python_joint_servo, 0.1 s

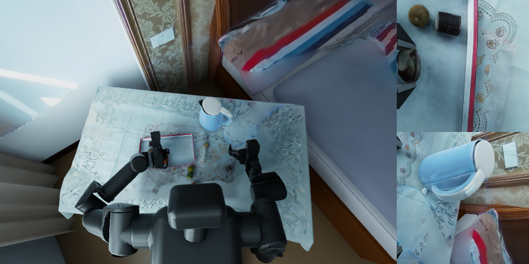R joints 21 -9 -9 -161 -19 79 0, 365 -222 220, 82 13 -55, 15 -99 -1, 107. L joints -13 48 -39 -115 102 34 72, 375 200 38, 38 5 -92, 14 -99 0, 41. Camera 64 -15 1219, 34 0 -94, -2 -100 -1
right.servo_j([0.363, -0.150, -0.164, -2.810, -0.326, 1.378, -0.007])
right.gripper.move(0.107)
left.servo_j([-0.232, 0.836, -0.680, -2.006, 1.782, 0.595, 1.255])
left.gripper.move(0.041)

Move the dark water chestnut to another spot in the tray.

left.servo_j([-0.238, 0.829, -0.687, -1.982, 1.766, 0.599, 1.237])
left.gripper.move(0.034)
